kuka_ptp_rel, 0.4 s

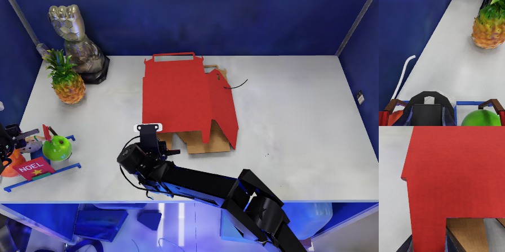R joints 54 131 94 -5 43 34, 433 81 60, 85 2 -52, 2 -100 -1, 25. L joints 17 79 64 -21 -2 0, 402 434 208, 75 26 -62, 31 -95 -2, 24. Camera 4 -4 846, 52 -4 -85, -7 -100 0

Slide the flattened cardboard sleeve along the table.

R: PTP_REL {A1 -0.08, A2 -0.20, A3 -0.36, A4 0.41, A5 -0.32, A6 -0.06}
R: GRIP(50.5)
L: PTP_REL {A1 0.20, A2 0.09, A3 0.19, A4 -0.26, A5 0.42, A6 -0.17}
L: GRIP(0.0)
